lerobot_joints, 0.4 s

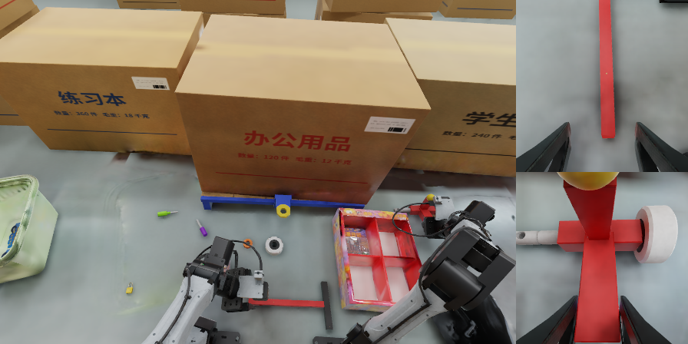R joints -46 121 83 -20 -18 -42, 386 -533 46, 57 -15 -81, -4 -99 16, 38. L joints -12 56 25 -49 35 74, 122 75 58, 0 -58 -81, -100 0 0, 58. Camera -57 55 863, 62 2 -79, 5 -100 1
{"right_j1.pos": -46.4, "right_j2.pos": 121.3, "right_j3.pos": 82.5, "right_j4.pos": -19.9, "right_j5.pos": -17.9, "right_j6.pos": -42.2, "right_grip.pos": 39, "left_j1.pos": -12.5, "left_j2.pos": 56.3, "left_j3.pos": 24.7, "left_j4.pos": -49.4, "left_j5.pos": 34.6, "left_j6.pos": 74.4, "left_grip.pos": 59}

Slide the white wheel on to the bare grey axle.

{"right_j1.pos": -46.4, "right_j2.pos": 121.3, "right_j3.pos": 82.7, "right_j4.pos": -20.4, "right_j5.pos": -17.7, "right_j6.pos": -42.5, "right_grip.pos": 0, "left_j1.pos": -15.0, "left_j2.pos": 63.5, "left_j3.pos": 27.2, "left_j4.pos": -32.1, "left_j5.pos": 32.3, "left_j6.pos": 55.3, "left_grip.pos": 85}
